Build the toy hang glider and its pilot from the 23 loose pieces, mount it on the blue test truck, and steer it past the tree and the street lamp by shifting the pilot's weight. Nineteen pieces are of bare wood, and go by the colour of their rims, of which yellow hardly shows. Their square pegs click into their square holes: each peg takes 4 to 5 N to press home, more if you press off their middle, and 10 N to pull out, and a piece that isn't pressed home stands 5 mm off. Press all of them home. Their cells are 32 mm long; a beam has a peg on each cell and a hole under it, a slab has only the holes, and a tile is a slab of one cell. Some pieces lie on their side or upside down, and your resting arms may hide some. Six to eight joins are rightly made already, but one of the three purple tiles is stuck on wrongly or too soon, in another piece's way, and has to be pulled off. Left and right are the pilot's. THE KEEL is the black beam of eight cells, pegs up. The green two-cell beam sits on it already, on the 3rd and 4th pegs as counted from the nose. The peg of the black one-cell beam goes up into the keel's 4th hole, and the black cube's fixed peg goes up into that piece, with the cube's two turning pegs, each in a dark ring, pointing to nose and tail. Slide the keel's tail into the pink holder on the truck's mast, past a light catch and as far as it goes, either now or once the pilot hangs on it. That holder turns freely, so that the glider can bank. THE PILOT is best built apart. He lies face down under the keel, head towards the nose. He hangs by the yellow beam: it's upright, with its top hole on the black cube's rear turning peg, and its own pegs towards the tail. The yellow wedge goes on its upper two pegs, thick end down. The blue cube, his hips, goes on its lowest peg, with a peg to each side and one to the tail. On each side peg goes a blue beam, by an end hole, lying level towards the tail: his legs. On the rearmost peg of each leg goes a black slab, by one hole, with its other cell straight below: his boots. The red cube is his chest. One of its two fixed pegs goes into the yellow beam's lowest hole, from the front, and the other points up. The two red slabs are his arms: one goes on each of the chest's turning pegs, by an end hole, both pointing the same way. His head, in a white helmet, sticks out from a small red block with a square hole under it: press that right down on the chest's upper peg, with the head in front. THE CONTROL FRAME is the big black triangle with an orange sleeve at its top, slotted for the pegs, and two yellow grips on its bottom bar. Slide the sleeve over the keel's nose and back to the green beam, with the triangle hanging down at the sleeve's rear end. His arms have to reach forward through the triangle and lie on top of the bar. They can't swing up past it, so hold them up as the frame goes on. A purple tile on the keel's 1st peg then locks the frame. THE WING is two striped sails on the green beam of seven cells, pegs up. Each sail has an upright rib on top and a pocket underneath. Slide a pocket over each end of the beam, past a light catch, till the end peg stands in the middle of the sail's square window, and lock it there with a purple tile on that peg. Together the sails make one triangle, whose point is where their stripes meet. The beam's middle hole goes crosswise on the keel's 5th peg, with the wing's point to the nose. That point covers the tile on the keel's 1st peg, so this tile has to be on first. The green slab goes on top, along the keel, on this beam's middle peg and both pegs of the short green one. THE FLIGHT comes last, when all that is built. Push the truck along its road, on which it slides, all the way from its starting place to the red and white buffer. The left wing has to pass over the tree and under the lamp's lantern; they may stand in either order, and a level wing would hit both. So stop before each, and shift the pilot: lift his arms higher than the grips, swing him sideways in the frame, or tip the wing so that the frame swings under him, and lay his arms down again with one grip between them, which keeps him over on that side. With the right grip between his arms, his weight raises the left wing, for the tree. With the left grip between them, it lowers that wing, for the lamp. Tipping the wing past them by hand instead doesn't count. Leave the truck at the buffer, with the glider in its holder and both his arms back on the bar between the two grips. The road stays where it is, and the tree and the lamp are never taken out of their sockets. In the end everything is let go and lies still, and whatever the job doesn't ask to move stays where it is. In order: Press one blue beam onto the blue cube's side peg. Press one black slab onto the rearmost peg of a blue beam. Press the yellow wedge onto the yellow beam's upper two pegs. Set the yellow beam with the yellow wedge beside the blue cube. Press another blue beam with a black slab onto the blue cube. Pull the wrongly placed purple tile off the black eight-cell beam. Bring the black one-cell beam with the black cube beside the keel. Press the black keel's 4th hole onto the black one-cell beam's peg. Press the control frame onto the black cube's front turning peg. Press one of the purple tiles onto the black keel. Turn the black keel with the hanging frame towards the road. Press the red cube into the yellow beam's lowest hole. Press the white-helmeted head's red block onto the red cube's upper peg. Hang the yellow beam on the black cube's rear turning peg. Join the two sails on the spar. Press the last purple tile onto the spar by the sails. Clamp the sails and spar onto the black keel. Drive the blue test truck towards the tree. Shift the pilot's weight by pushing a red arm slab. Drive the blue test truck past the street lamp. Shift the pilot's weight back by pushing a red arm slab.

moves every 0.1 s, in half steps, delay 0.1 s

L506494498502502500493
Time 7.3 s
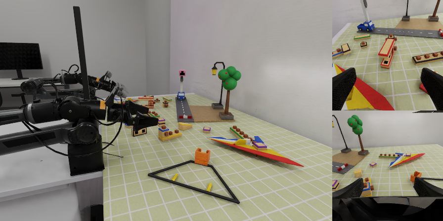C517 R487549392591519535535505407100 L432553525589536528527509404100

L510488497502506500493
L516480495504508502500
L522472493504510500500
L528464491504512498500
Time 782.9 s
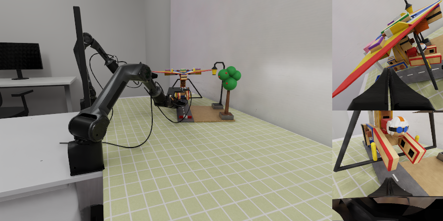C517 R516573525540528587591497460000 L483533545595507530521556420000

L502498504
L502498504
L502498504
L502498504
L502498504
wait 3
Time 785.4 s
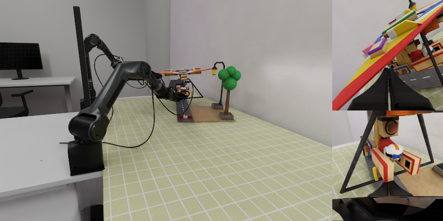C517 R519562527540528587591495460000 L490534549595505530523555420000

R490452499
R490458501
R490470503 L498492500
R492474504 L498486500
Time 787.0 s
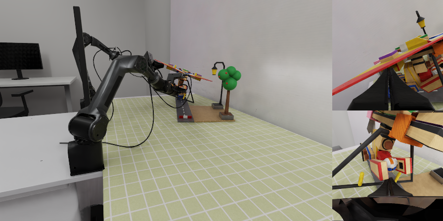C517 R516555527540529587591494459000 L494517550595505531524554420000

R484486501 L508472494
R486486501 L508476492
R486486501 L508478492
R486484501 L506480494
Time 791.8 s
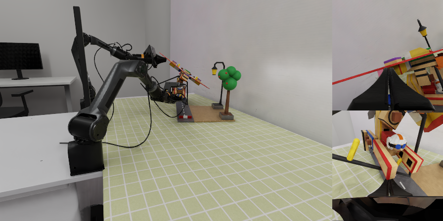C517 R511567527539527588592497460000 L497508548595504531523555420000

R482492459 L496516500500498504500
R482490461 L494528502
R486492467 L490540501
R491496480 L484550501
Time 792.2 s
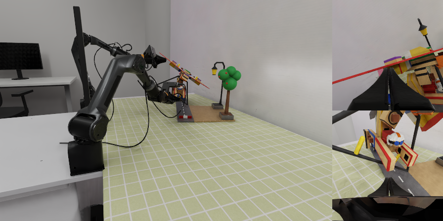C517 R508565521539527588592497460000 L497509548595505531524556420000

R497500490 L482552501
R498502496 L482552503
R500504498 L484548505
R500504498 L486542505
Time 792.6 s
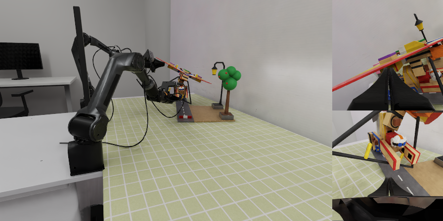C517 R508564519540527588591497460000 L494516548595505531523555420000

R500506498 L490538505
R500506498 L492536506
R500506498 L492536506
R500504498 L492534504
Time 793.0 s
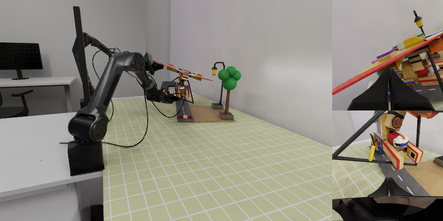C517 R508564519540527588591497460000 L493519548595505531524555420000

R500506498 L492534504
R500504500 L494534504
L494530504
L496526502
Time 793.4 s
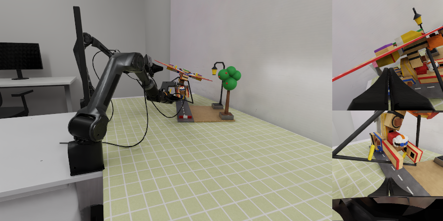C517 R508564519540527588591497460000 L492522548595504531524555420000

L496520502
L496518502
L496518502
L496518502
L496518502
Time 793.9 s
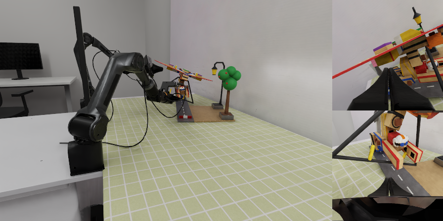C517 R508564519540527588591497460000 L492523548595504531524555420000

L498516502
L500510502
hold
hold
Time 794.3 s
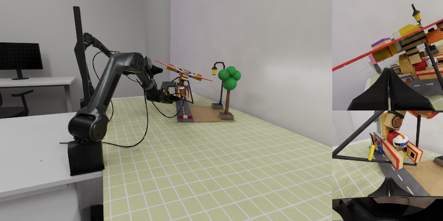C517 R508564519540527588591497460000 L492525549595505531523555420000

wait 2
R491496476 L476500493496500498500
R482490453498502498500 L455500488490500497500
R482488423496506494500 L452502498472500493500
R487484407497510490500 L462498508459500488500
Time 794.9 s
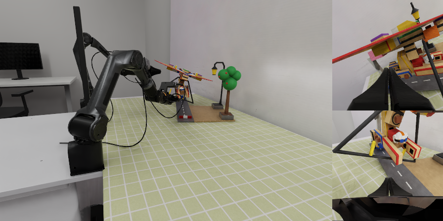C517 R506565515540529587591495460000 L488526548595507531523552418000

R492488385495516484500 L474510531443496483500
R495492372493522480500 L480518545433494483500
R499494364489524475500 L483528563425490482500
R499494364485524473500 L484542575419488484500
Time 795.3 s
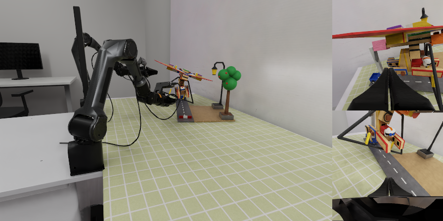C517 R503564496549530582587486453000 L483529554594509532529523407000

R500492376485522473500 L490546586419486484500
R502492388485520473500 L495542592419486482500
R503494408487518477500 L509540595421488482500
R502494422489516481500 L521540595421488480500
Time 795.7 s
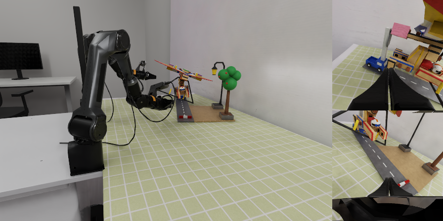C517 R503563476562529573578469446000 L480538568592518535538477410000

R501494450493510488500 L549542593421494478500
R501494474498506494500 L571542592421498476500
R501496490 L606538580427506476500
R500496494 L631534567435510477500
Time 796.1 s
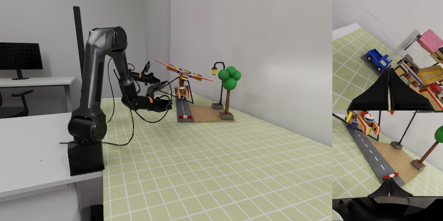C517 R503563469567528569574462444000 L488548584593523529537436433000

R500498494 L644524549449514477500
R500498494 L646516534459516478500
R500498494 L633508517475516483500
R500498494 L620502510485514485500
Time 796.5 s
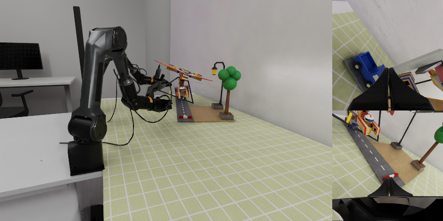C517 R503562469567528569574462444000 L510554594597519517525415453000

R500498494 L600498505492508492500
R500498494 L586496506
R500498496 L554496505
L528494503
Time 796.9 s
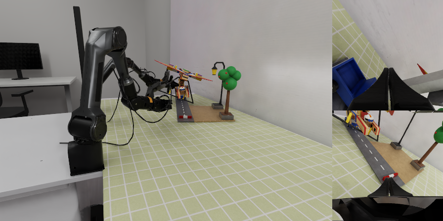C517 R503562468567527569573462444000 L526556594598514511518411457000

L512492501
L506490504
L506490504
L506490504
L506490504
L506490504
L506488504
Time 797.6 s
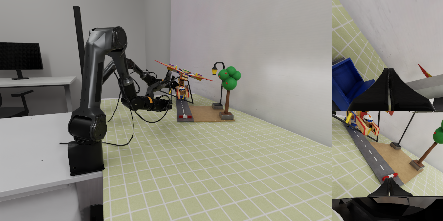C517 R503562468567527569573462444000 L528557594598515511518411458000

L506490502
L504492500
L502492500
L502492500
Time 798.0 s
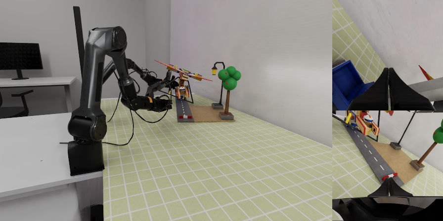C517 R503562468567527569573462444000 L528556595598515512519412457000

L502494500
L502494498
L502492498
L502492498
L502492500
L502494500
L502492500
L504492498
L504492498
L502492500
L502492500
L502492500
L502492492
L501492486
L501492480
L501490476
L501488474
L499490474
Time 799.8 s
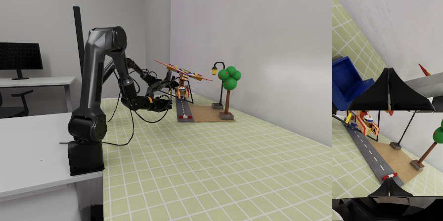C517 R503562468567527569573462444000 L528557592598516512519412457000

L498492466
L500492456
L503492442
L508492430
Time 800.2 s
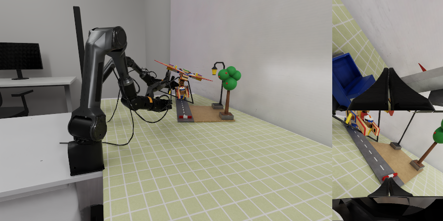C517 R503562468567527569573462444000 L527557590598516514520412458000

L508492422502504496500
L508492416502506496500
L509492410502506496500
L507490406502506496500
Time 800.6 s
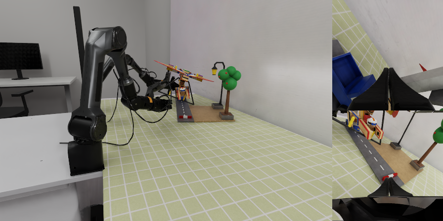C517 R503562468567527569573462444000 L526557582597516515521412458000

L507490404502506494500
L507488406502506494500
L507488406502506494500
L505488408502506496500
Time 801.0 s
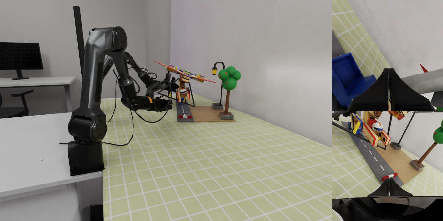C517 R503562468567527569573462444000 L527558570597516515521412459000

L505486412502506496500
L504486414502506494500
L503486436502506494500
L503484442502506494500
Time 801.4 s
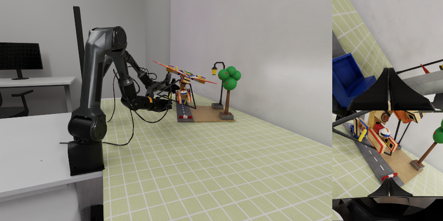C517 R503562468567527569573462444000 L527558559598517514521412459000

L501484446502504494500
L501484450502504494500
L500484452502504494500
L502484456502504494500
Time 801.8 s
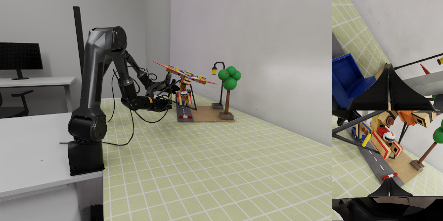C517 R503562468567527569573462444000 L527558554598517514521411459000

L502484460502504496500
L502484462504504496500
L502484462504504494500
L502484462502504494500
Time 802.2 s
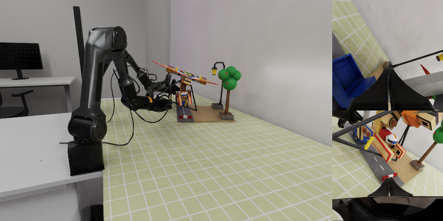C517 R503562468567527569573462444000 L527558551598517514521411459000

L502484462502504494500
L502484468502506496500
L501484474504506496500
L501484478502506496500
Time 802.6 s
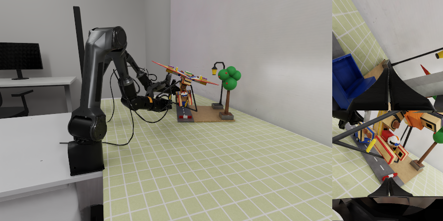C517 R503562468567527569573462444000 L527558548598516514521411459000

L501484478502504496500
L501484480502504496500
L501484480502504496500
L501484480502504496500
L501484480502504496500
L501484480504504496500
L501484480504504496500
L501484480502506496500
L501484480502506496500
L501484480502504496500
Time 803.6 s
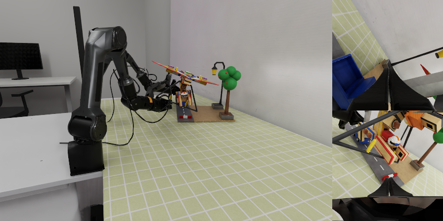C517 R503562468567527569573462444000 L527558548598516514521411458000

L501484480502504496500
L501484480502504496500
L501484480502504496500
L501484480502506496500
L501484480502506496500
L501484480502504496500
L501484482502504496500
L501484480502504496500
L501484480502504496500
L501484480502506496500
L501484480502506496500
L501484480502504496500
L501484490502504494500
L500484500502504494500
L500484498502504496500
L502484494502504496500
L503484488502504494500
L503484484502504494500
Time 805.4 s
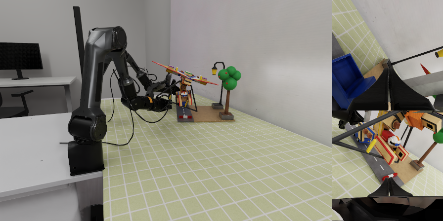C517 R503562468567527569573462444000 L527558548598517513521411458000

L503484480502504494500
L503484476502504494500
L504484470502506494500
L504484466504508494500
L504484464504508496500
L504484468504508496500
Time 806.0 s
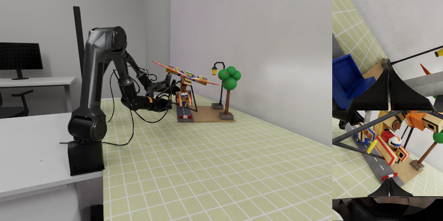C517 R503562468567527569573462444000 L527558547598516513520411458000

L503484474502506496500
L501484476502506496500
L501484478502504496500
L501486478502504496500
L501486478502504496500
L501484480502506496500
L501484480502506496500
L501484480502504496500
L501484482502504496500
L501484480502504496500
L501486480502504496500
L501484480502506496500
L501486480502506496500
L501484480502504496500
L501484482502504496500
L501484482502504496500
L501486480502506496500
L501484480502504496500
L501484482502504496500
L501486480502504496500
L501484480502504496500
L501484480502504496500
L501484480502506496500
L501486480502506496500
R508506504510500507500 L497494516502502498500
R515512511519502513500 L491500550500500500500
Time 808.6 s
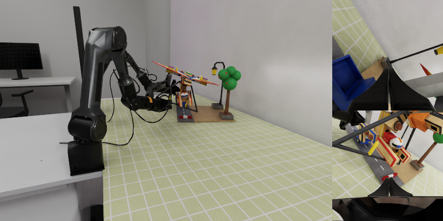C517 R503562468567527569573462443000 L527558546598516512520412458000

R523522517531502524500 L471474557502494498500
R529526524537500528500 L449450557504486498500
R533524528540500530500 L439410551504476498500
R534524532540498530500 L439378551502470500500
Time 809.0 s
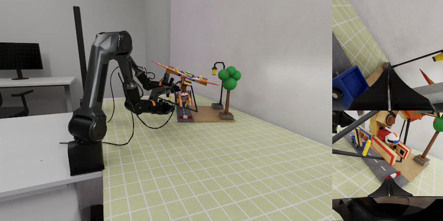C517 R507566470566525571575482437000 L523554553598516515521412458000

R536522536535498526500 L436360543494464504500
R536520540527496521500 L430356532486462507500
R525512529515496511500 L428368506475470513500
R513506517508498504500 L431376484467480516500
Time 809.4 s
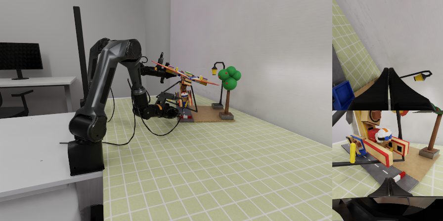C517 R512570475563521575576506435000 L513530560592518534530411466000

R504504508 L436388457465496518500
R504502506 L439396437463508520500
R504500506 L443414409471522527500
R502500506 L446426385476534531500
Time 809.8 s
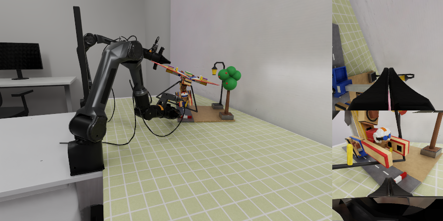C517 R513570476562521575576508435000 L503511554588533533540410484000

R502502504 L445444361490544538500
R502502504 L446456347504550544500
R502502504 L448474339516554547500
R502502504 L450486341528554547500
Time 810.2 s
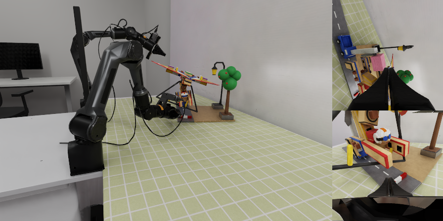C517 R513570476562520575576508435000 L495501532584553509553418478000

R502502504 L459502356532548542500
R502502504 L467512370532542538500
R502500504 L489530405525528529500
R502500504 L506544432519520521500
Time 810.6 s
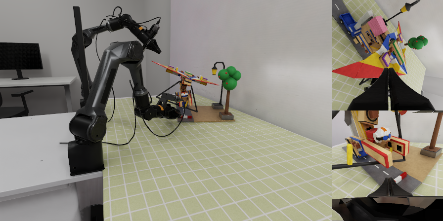C517 R513570476562520575576508435000 L489499507572570497559437450000

R502500504 L510534466511510513500
R502500504 L509518486506504506500
R502500504 L502506498
R502500504
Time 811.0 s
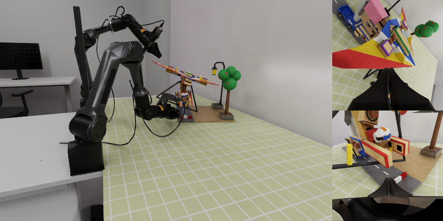C517 R513570476562520575576508435000 L490504501566575497560444443000

hold
hold
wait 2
R506500506500498498500 L506508498
R511500513500500494500 L512514499500502498500
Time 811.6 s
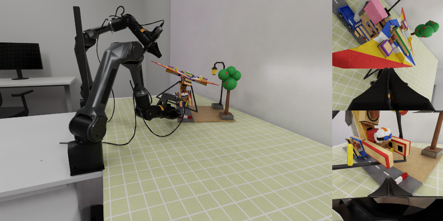C517 R513570477562520576576508436000 L490504501566575497560445442000

R521504521 L520524499
R525506525 L526532499
R525506523 L526534499
R523508519 L524532499
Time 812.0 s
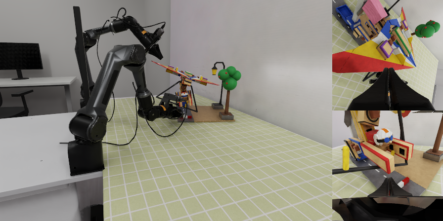C517 R516570480562517576576507436000 L492507501566575497560444442000

R511502511 L518520499
R502496502 L512512501
R496484494 L506508500
R497470490 L504506500
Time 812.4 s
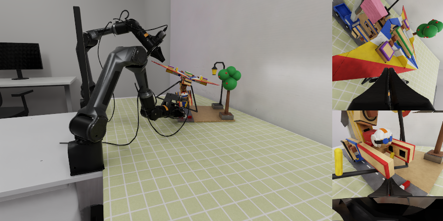C517 R518570482563517576576507436000 L494509501566575497560445442000

R495462486 L504506500
R493460482 L504506500
R493458482 L504506500
R495456486 L504506500
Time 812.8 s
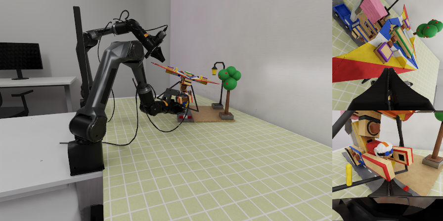C517 R518564481562517576576507436000 L495509500567575497559445442000

R497460490 L502504500
R498462494
R500470494
R502474494
